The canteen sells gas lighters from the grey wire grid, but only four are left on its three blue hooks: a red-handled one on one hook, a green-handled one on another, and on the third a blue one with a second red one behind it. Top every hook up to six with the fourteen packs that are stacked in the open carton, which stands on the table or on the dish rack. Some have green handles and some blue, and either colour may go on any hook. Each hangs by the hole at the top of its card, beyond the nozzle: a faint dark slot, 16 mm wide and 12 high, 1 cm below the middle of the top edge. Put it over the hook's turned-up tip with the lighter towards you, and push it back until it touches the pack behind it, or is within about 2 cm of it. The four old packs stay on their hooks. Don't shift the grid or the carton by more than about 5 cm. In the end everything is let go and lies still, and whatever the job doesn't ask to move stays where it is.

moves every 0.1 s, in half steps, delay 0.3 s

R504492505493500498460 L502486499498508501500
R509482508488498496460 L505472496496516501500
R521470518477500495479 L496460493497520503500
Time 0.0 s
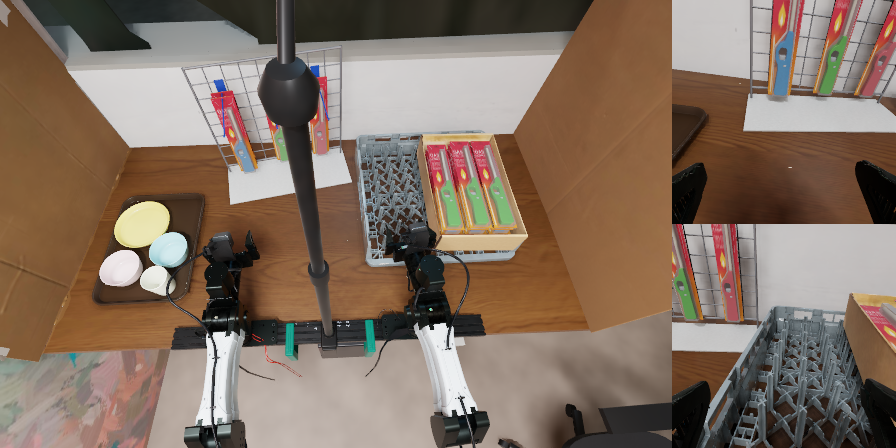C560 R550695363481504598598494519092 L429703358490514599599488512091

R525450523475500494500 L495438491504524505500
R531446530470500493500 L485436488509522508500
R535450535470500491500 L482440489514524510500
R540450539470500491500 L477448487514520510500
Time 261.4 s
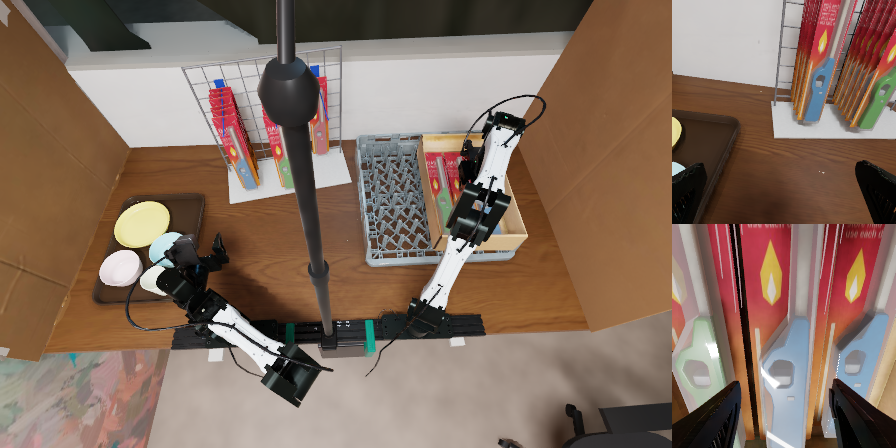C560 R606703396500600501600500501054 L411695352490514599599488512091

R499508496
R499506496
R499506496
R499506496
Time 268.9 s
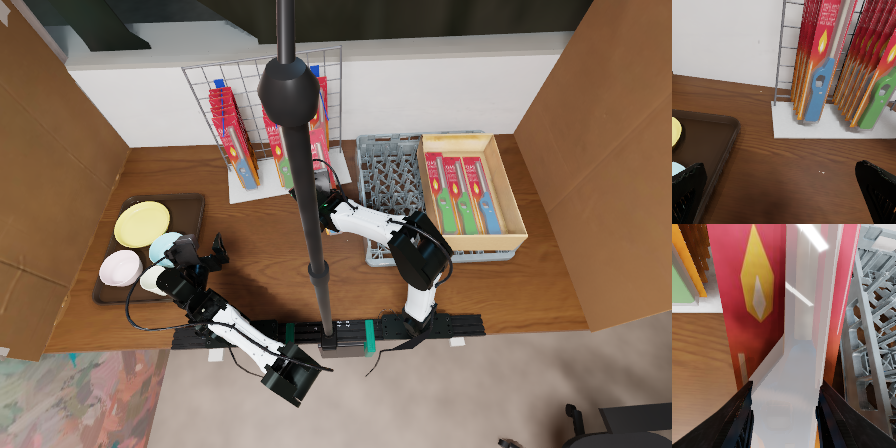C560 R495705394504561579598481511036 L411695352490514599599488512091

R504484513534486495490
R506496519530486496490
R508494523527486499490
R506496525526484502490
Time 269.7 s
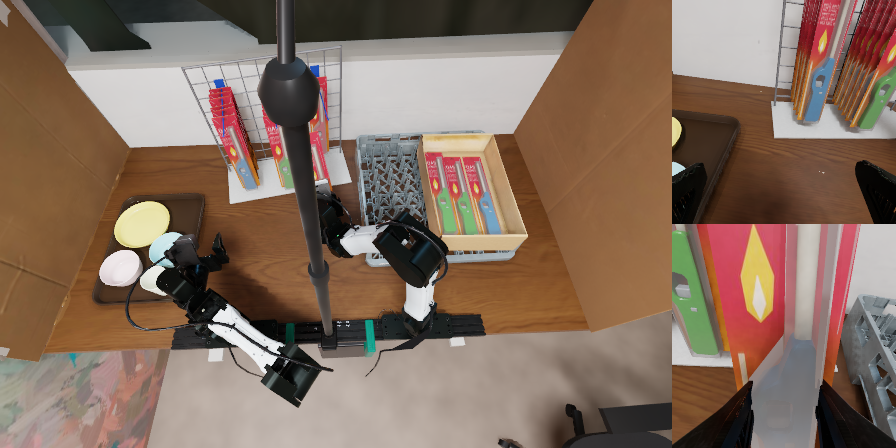C560 R492705400486524596598488518036 L411695352490514599599488512091

R514496529515486508490
R518482530516492510490
R524462534520498510490
R519460525517500507490
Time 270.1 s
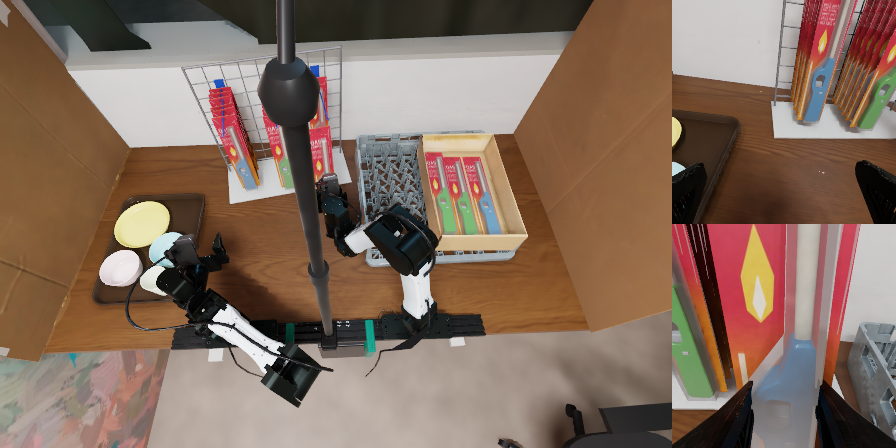C560 R495702407480507598598497520036 L411695352490514599599488512091

R507470515509500503490
R496470506509498501490
R493468504509498501490
R493468504509498501490
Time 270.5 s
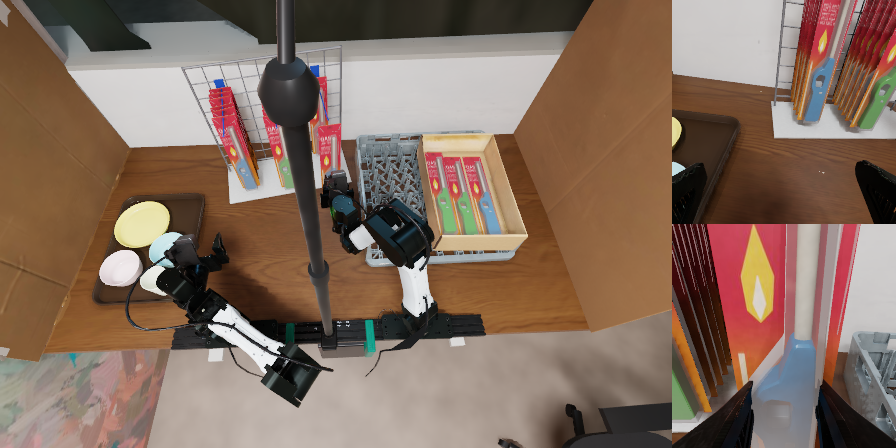C560 R499702412480501598598501520036 L411695352490514599599488512091

R492468503509498501490
R493468504509498501490
R495472504507498502490
R495474504505498503490
R499480503
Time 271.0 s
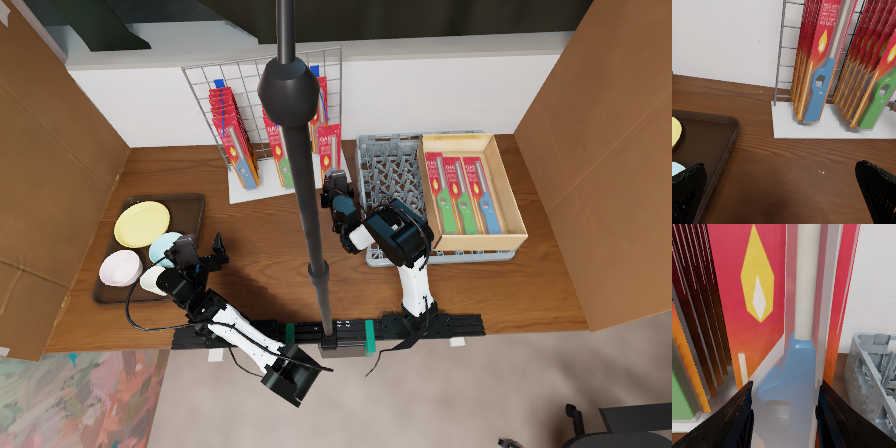C560 R499701412480500598598500520036 L411695352490514599599488512091

R501482502
R502486499
R502486499
R502488499
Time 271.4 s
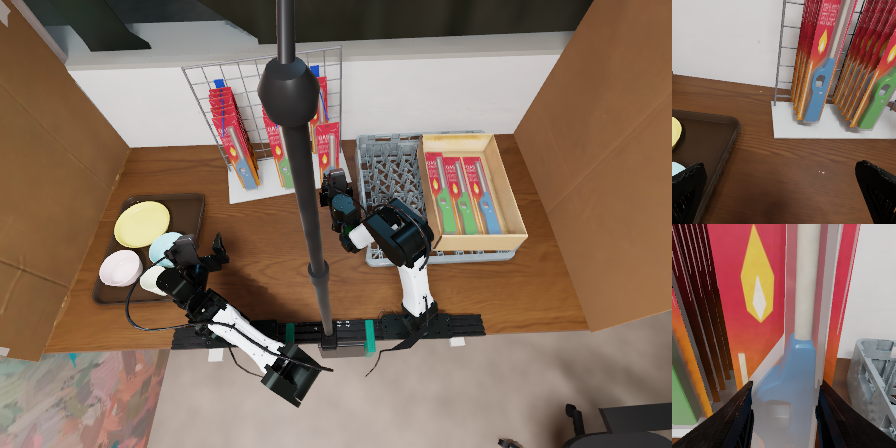C560 R498700412479499598598500521036 L411695352490514599599488512091

R503494501
hold
hold
hold
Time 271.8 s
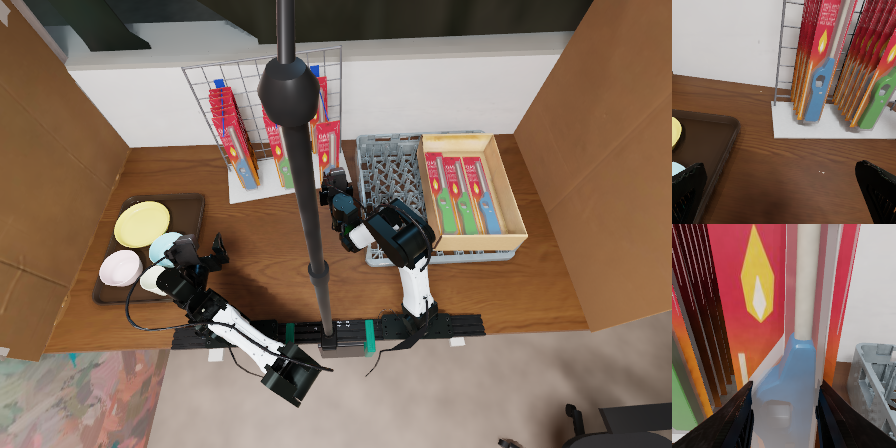C560 R498698412478497598598500522036 L411695352490514599599488512091

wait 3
R500500506
R499502511
R499502515
R497508518
R499516517
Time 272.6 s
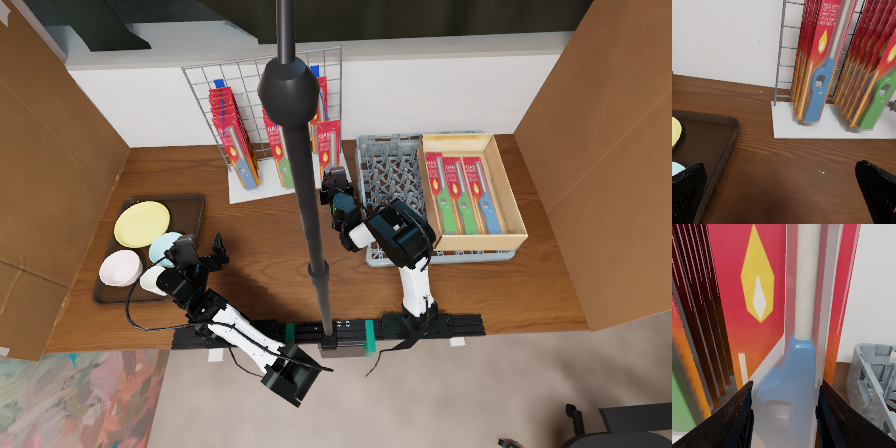C560 R498698413479497598598500521036 L411695352490514599599488512091

R498522513
R497528509
R496532506494500496490
R495534504494500496490
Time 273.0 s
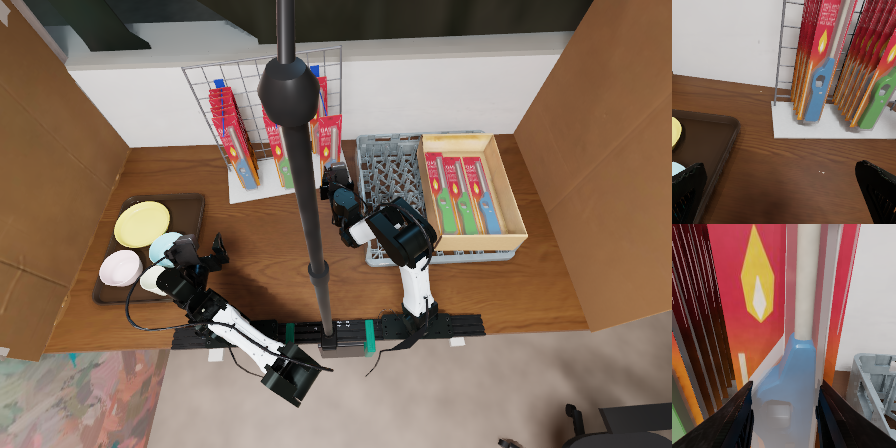C560 R499694415479494598598502521036 L411695352490514599599488512091

R497536503494500496490
R497536503494500496490
R497534503494500496490
R498526501
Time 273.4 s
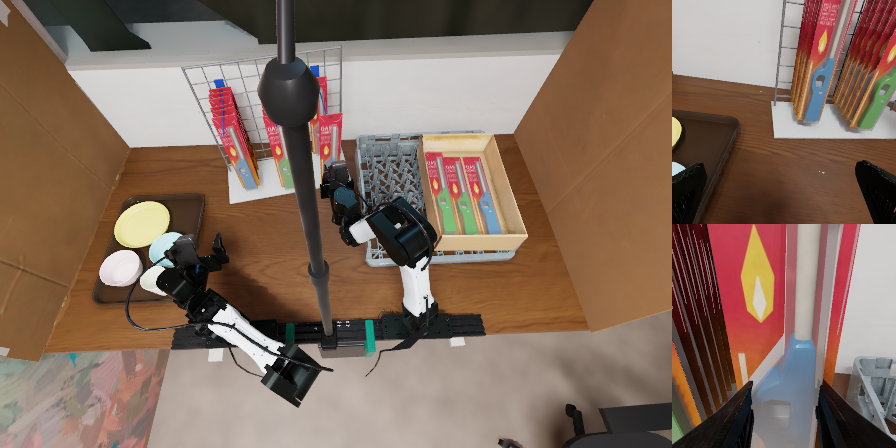C560 R499694416479494598598502521036 L411695352490514599599488512091

R498512501
R499506498
hold
hold
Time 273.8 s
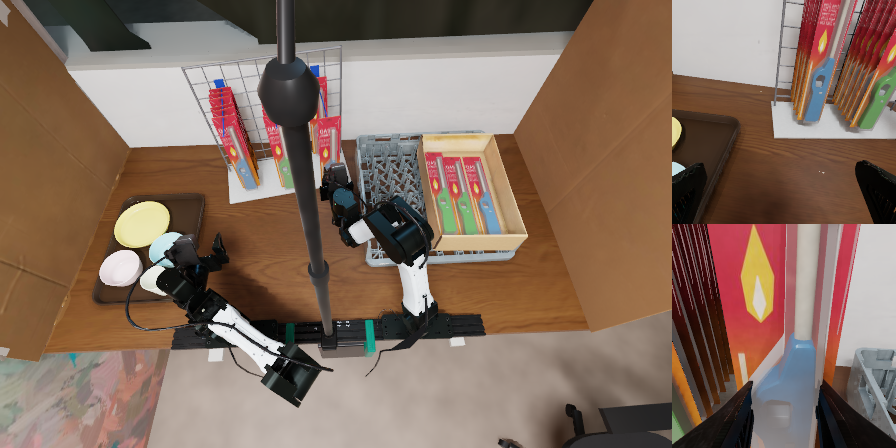C560 R498698416479497598598501521036 L411695352490514599599488512091

hold
hold
R498502507
R496502514
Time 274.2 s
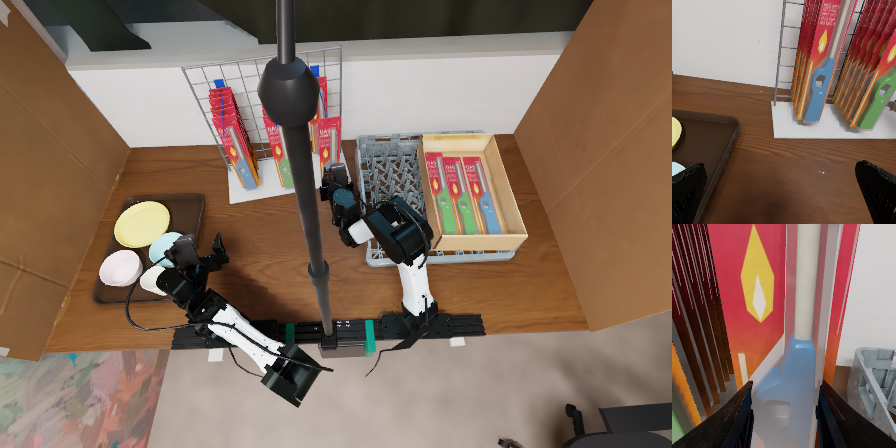C560 R498698416479497598598501521036 L411695352490514599599488512091

R494500519
R495500523
R497504524
R497506524
R496506525
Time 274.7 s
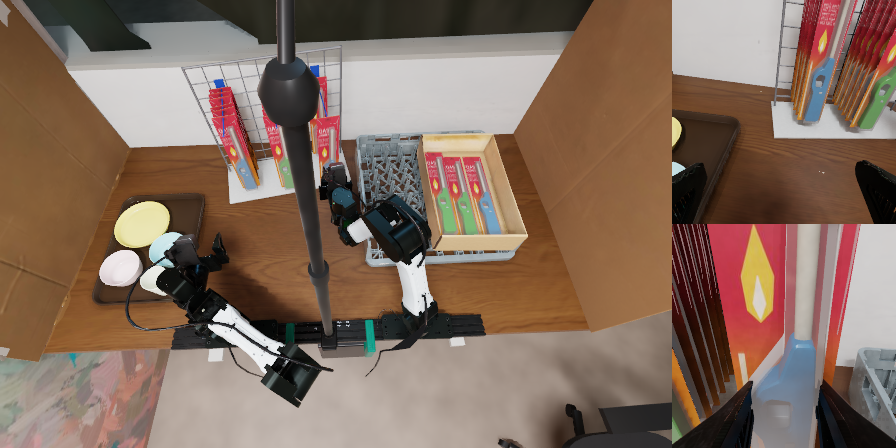C560 R497698418479497598598501521036 L411695352490514599599488512091

R494502525
R492500532
R491498537
R489498550
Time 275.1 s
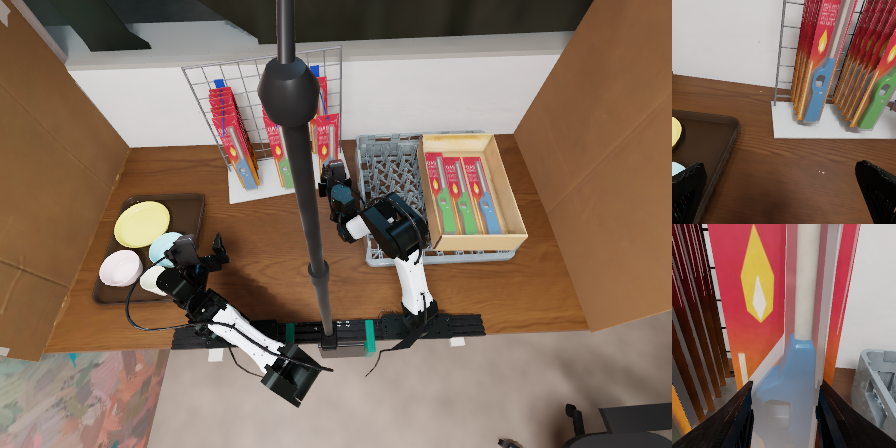C560 R497700421480497598598501520036 L411695352490514599599488512091

R487498557
R485498570501498502490
R483498577499496504490
R483496582
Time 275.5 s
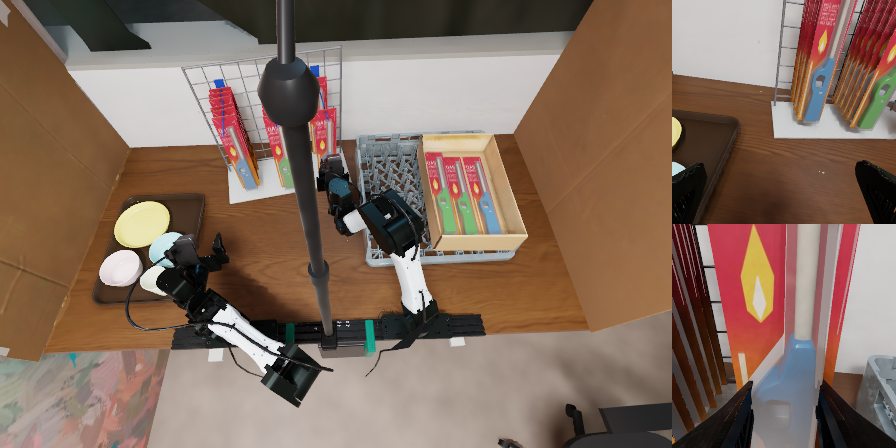C560 R495700428480497598598500520036 L411695352490514599599488512091

R483496577
R487494555
R487496544
R489498542
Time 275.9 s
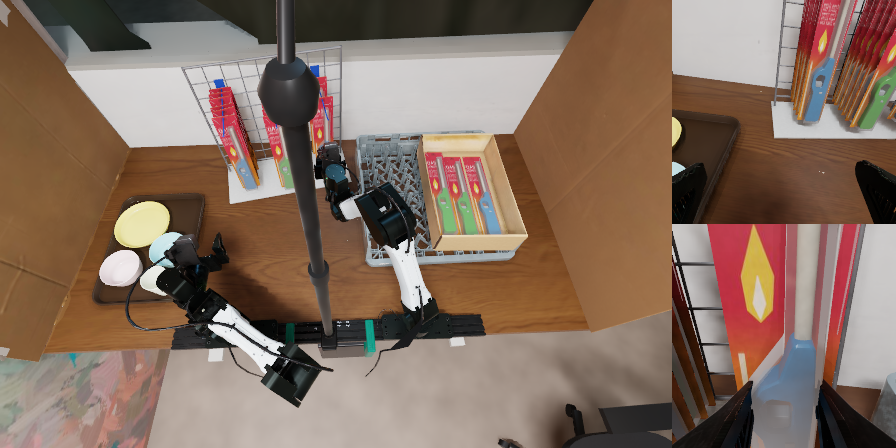C560 R493701441480497598598500520036 L411695352490514599599488512091

R490498541
R496500533499500503490
R499500528
R497500524
